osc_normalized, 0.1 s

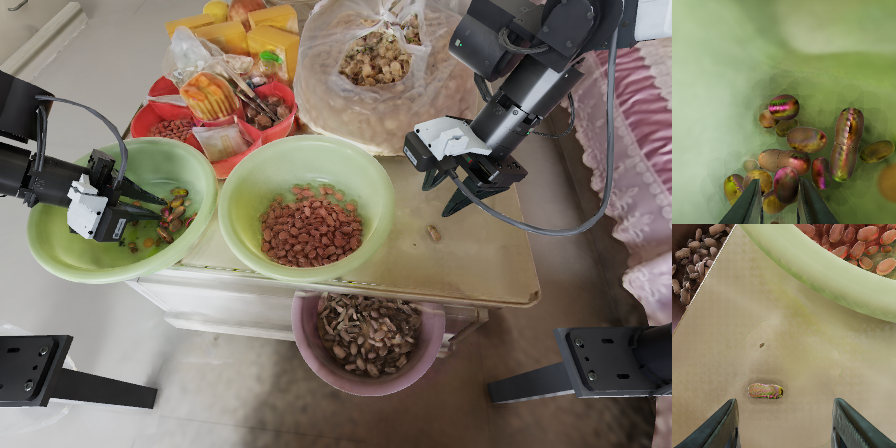R 196 -169 83, -19 39 -90, 92 39 -2, 45. L 214 239 36, 16 -68 -72, -72 42 -56, 19. Camera -68 -20 437, 53 -2 -85, -2 -100 1

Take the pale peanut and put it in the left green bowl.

[-0.015, -0.028, -0.082, -0.035, -0.007, 0.004, 0.07, 0.000, 0.000, 0.000, 0.001, -0.005, -0.003, 0.31]
